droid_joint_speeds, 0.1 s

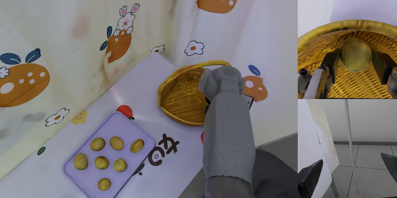R joints -97 63 72 133 39 -35 -25, 424 -335 203, 93 26 -28, 26 -96 -1, 88. L joints -36 -61 81 -92 -7 -17 57, 465 14 41, -3 -28 -96, -30 92 -26, 45. Camera 449 386 753, 28 -29 -91, -72 -69 -1

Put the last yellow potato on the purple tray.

[0.00, 0.00, 0.00, 0.00, 0.00, 0.00, 0.00, 0.00, -0.30, 0.43, -0.07, -0.24, -0.31, 0.30, 0.25, 0.67]
